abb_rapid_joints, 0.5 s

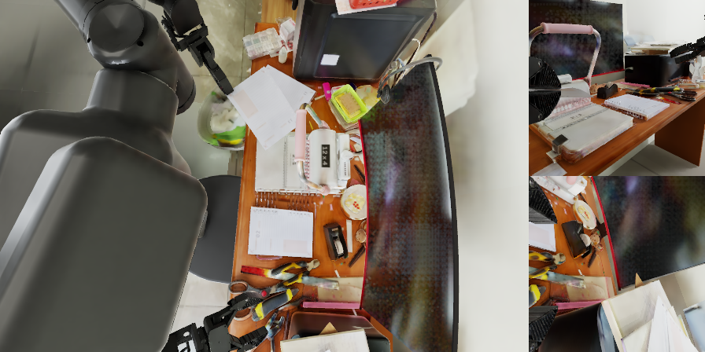R joints 66 -24 0 -126 -31 -11 11, 217 -193 171, 85 37 -37, 23 -90 -37, 89. L joints 80 41 35 -88 -98 -38 76, 26 416 198, 66 -70 -28, -19 20 -96, 1. Camera 186 33 925, -2 19 -98, 99 13 0
T_ROB_R: MoveAbsJ [66.0,-23.5,0.2,-126.4,-30.7,-10.8,10.7], vmax, fine, tool0;
T_ROB_R: g_MoveTo 89.5;
T_ROB_L: MoveAbsJ [80.1,41.5,35.3,-88.1,-97.5,-38.1,76.2], vmax, fine, tool0;
T_ROB_L: g_MoveTo 0.8;

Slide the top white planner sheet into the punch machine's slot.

T_ROB_R: MoveAbsJ [71.6,-31.9,-1.8,-129.8,-49.6,-1.3,21.1], vmax, fine, tool0;
T_ROB_R: g_MoveTo 69.7;
T_ROB_L: MoveAbsJ [74.1,61.4,29.7,-95.0,-103.9,-40.3,72.1], vmax, fine, tool0;
T_ROB_L: g_MoveTo 0.0;
